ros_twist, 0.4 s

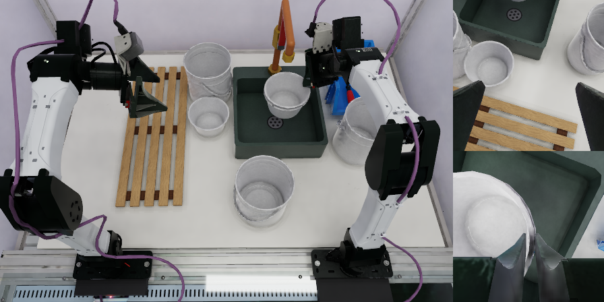R 466 -215 186, 58 36 -73, 39 -91 -15, 8. L 327 163 318, 23 -91 -34, -96 -28 9, 87. Camera -171 1 943, 48 1 -88, 0 -100 -1

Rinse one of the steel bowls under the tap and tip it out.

right_twist: {linear: {x: -0.043, y: -0.023, z: 0.031}, angular: {x: -0.06, y: -0.19, z: 0.10}}
right_gripper: {position: 0.000}
left_twist: {linear: {x: 0.000, y: 0.000, z: 0.000}, angular: {x: 0.00, y: 0.00, z: 0.00}}
left_gripper: {position: 0.087}
